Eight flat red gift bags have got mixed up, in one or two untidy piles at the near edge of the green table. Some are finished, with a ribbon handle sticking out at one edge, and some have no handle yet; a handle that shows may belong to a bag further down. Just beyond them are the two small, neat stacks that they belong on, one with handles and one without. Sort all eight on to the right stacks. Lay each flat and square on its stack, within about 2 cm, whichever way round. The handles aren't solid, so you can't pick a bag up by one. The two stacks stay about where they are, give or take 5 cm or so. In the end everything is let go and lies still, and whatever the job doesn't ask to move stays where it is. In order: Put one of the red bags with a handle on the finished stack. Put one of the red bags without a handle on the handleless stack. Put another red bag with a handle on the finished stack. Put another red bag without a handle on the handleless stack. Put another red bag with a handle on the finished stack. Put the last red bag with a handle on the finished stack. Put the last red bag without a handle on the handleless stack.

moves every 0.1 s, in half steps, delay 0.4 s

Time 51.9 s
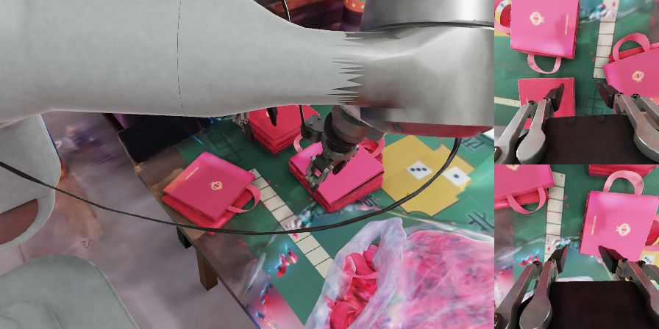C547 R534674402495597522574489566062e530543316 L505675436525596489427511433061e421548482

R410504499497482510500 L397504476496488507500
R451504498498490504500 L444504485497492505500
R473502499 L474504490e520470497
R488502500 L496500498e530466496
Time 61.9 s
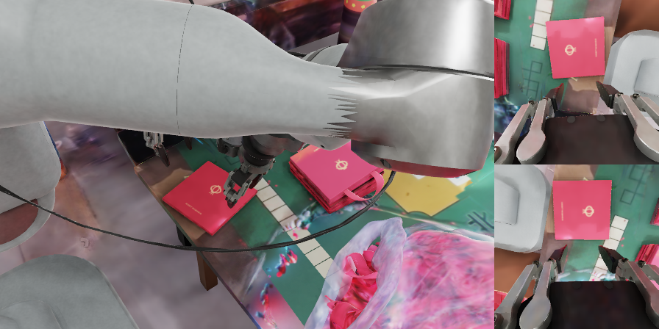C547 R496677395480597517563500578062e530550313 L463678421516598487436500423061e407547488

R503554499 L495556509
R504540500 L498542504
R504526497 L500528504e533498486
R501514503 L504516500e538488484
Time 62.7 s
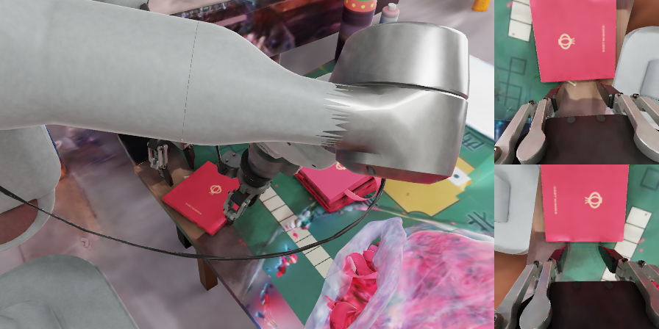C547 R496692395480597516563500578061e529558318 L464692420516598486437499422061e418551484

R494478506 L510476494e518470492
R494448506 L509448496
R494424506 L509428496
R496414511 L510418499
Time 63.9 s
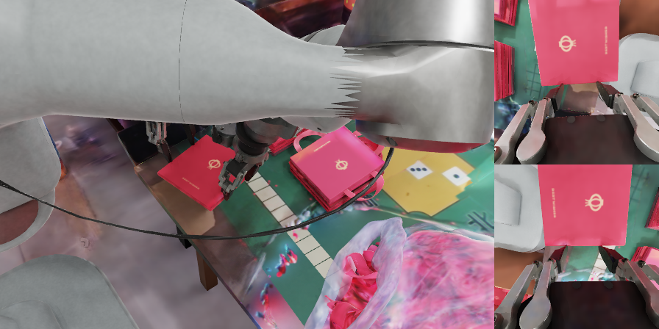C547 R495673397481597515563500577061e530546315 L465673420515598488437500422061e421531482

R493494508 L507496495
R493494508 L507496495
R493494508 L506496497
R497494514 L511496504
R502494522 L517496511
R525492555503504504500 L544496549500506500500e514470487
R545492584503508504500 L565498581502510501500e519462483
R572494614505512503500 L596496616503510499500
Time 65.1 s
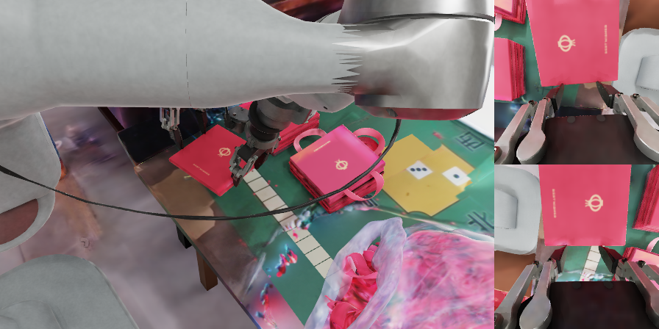C547 R501672407480597515566502575061e530546324 L472673431511598486433497426061e424526479

R579516630505514503500 L603522629504512500500e537578486
R561520602504512505500 L582526600502510501500e527584492
R549520577504512502500 L568524571499504497500
R528518540502508501500 L543518530
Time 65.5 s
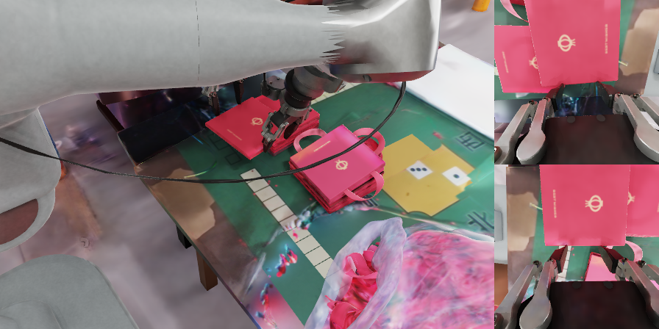C547 R517673431479596518573503568061e527551341 L491674458507599487426496433061e430527476

R509510521 L522512510
R508502498e501516489 L501506507
R515498485e508512477 L487502516
R510496490 L487500516e480510516
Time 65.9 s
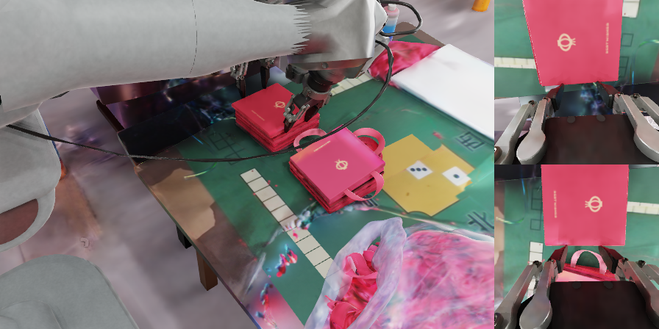C547 R528678448479595521578503563061e520560357 L504678477504599488422496438061e436540473

R505498496 L492500510e484510512
L502500496
hold
hold
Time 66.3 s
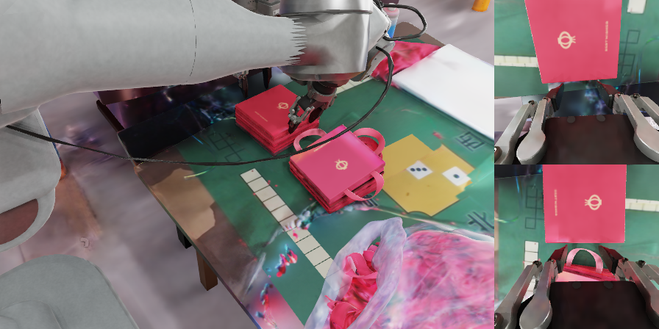C547 R530679448479595522578503562061e519563357 L504680479505599488421497438061e436542473

hold
R503486495500500500539 L495486504502498501539
R508472490500500500539 L492474510502500501539
R508440481501500498529 L485444506500500500529
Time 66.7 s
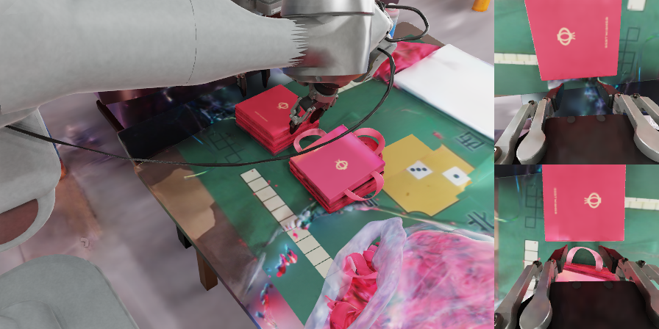C547 R530679447479595522578503562061e520563357 L504679480505599488421497438061e434543474

R502416471501500498510 L472422501500500500510
R465412447 L447418467499502497500e428422536
R431420426503500499500 L429424429e411424538
R399452406501500498500e527464376 L414454391495506497500
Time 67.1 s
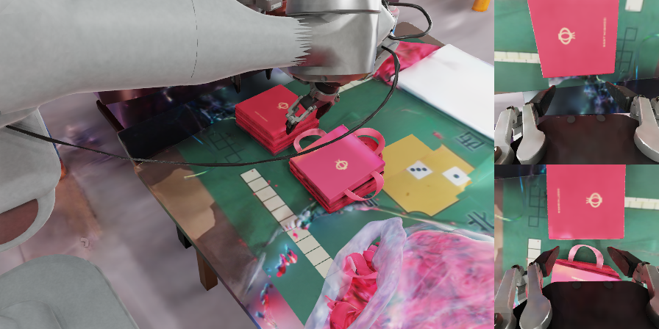C547 R531675445478595521578504562095e522560353 L503676480505599488422497438094e432539476

R387478402 L412478381496508495500
R382494399500498500500 L401496385496506498500
R389496398 L400498386497506501500
R405496419502500501500 L419498406497506501500
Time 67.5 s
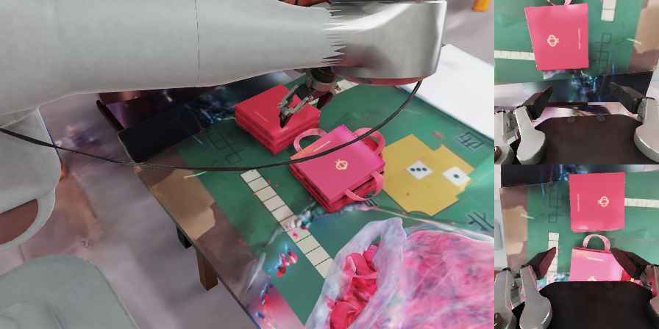C547 R523660430482596523580501559100e529549332 L490660471507599489421499438100e417525482

R425498434e497478455 L437498427
R458498464e501466489 L464498462
R488498484 L483500481
Le512480491
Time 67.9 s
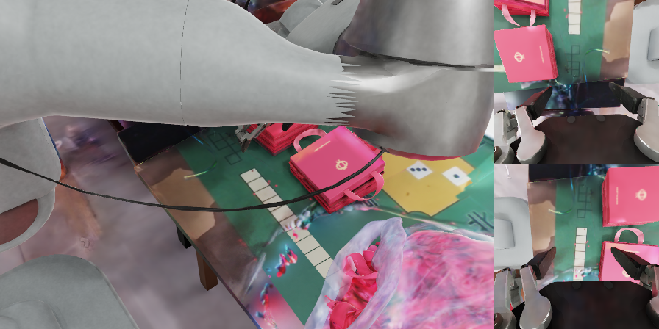C547 R503659411484596523581500559100e530547314 L472660451508599488419500441100e407521486

Re501490507 Le512482491
Re501490507
hold
hold
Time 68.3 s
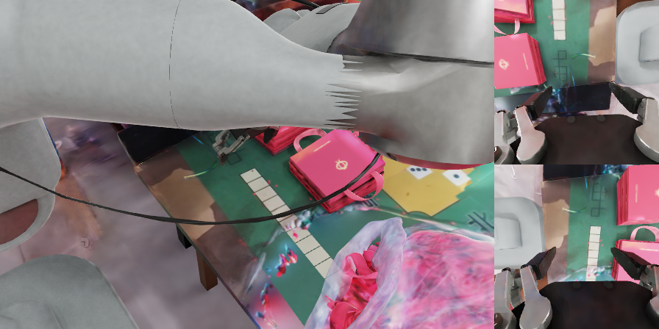C547 R498659406483596523581500559100e530544310 L468660446508599487419499441100e404520486

hold
hold
hold
hold
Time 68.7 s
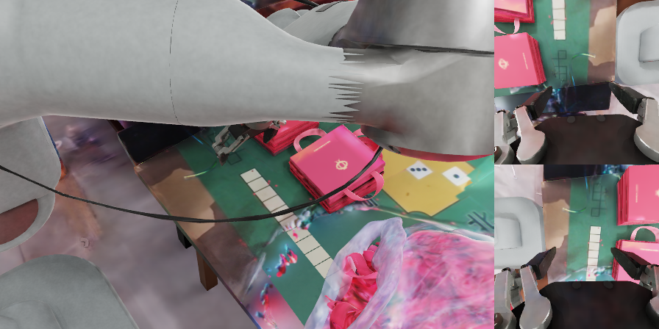C547 R498659406483596523581500559100e530543310 L468660446508599487419499441100e406519485

hold
hold
hold
hold
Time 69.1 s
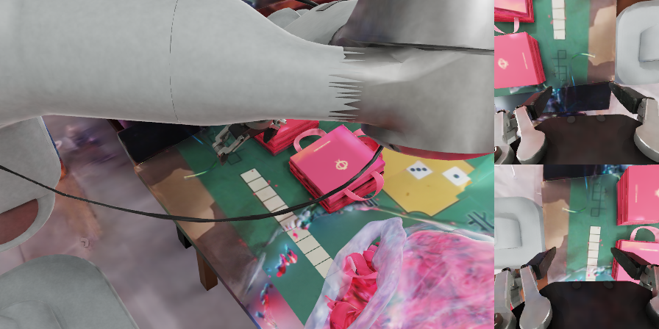C547 R498659406483596523581500559100e530543311 L468660446508599488419499441100e406519485

hold
hold
hold
hold
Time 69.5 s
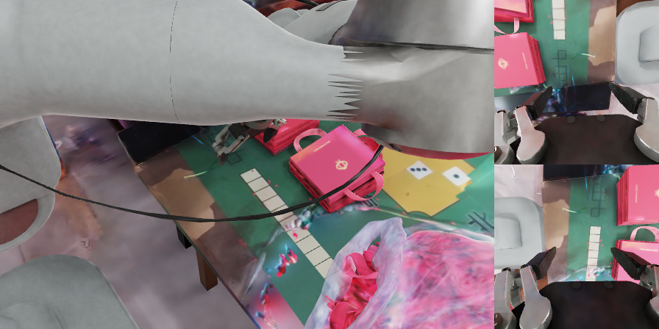C547 R498659406483596523581500559100e530542311 L468660446508599487419499441100e406518485

hold
hold
hold
hold
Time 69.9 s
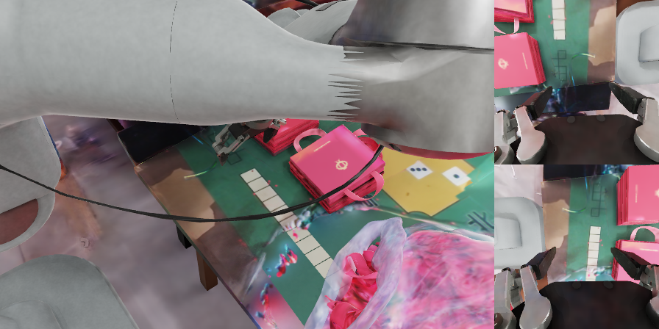C547 R498659406483596523581500559100e530542311 L468660446508599487419499441100e406518485

done
